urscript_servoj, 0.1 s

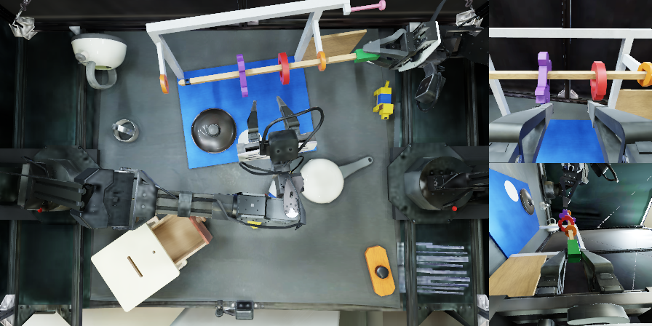R joints -90 6 43 86 95 132, 265 -246 228, -13 99 1, 2 -1 100, 20. L joints -5 46 -38 78 102 -103, 162 -51 216, 97 15 -17, 15 -99 1, 40. Camera 3 -10 870, 6 1 -100, 0 -100 -1
servoj([-1.5734, 0.1026, 0.7494, 1.5006, 1.6570, 2.3064]) # right
rq_move(175) # right
servoj([-0.0793, 0.8100, -0.6708, 1.3558, 1.7735, -1.7897]) # left
rq_move(92) # left

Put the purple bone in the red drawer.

servoj([-1.6005, 0.1053, 0.7382, 1.4638, 1.6755, 2.3051]) # right
rq_move(225) # right
servoj([-0.0793, 0.8068, -0.6707, 1.3552, 1.7727, -1.7897]) # left
